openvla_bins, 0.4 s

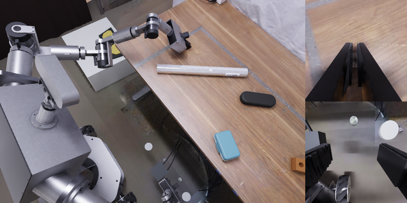R 120 536 1235, 19 25 95, 55 77 -32, 72. L 188 -301 1067, 64 18 75, 19 91 -38, 7. Base. Camera 890, 0 -38 -92

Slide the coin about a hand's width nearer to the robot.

128 128 128 128 128 128 254 114 136 123 129 129 128 18 128 128 128
